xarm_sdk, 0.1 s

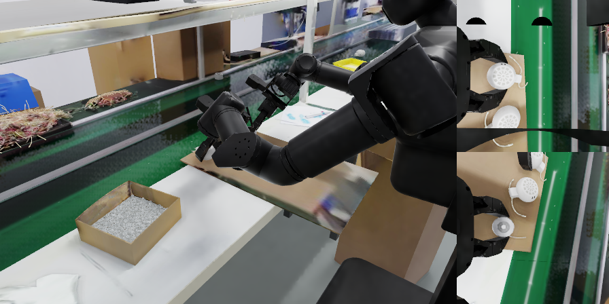R 589 -167 25, 48 13 -87, 25 -97 0, 52. L 613 62 21, 50 0 -87, -1 -100 0, 65. Camera -88 802 610, 55 -67 -49, -78 -63 0
right.set_servo_cartesian([588.5, -167.1, 24.6, -179.8, -29.9, 14.3])
right.set_gripper_position(407)
left.set_servo_cartesian([612.6, 62.3, 20.7, -179.8, -29.8, -0.6])
left.set_gripper_position(516)

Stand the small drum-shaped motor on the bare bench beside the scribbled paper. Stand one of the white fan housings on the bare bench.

right.set_servo_cartesian([587.5, -168.4, 32.8, -179.8, -29.7, 14.4])
right.set_gripper_position(176)
left.set_servo_cartesian([612.2, 63.5, 29.3, -179.8, -29.7, -0.7])
left.set_gripper_position(283)
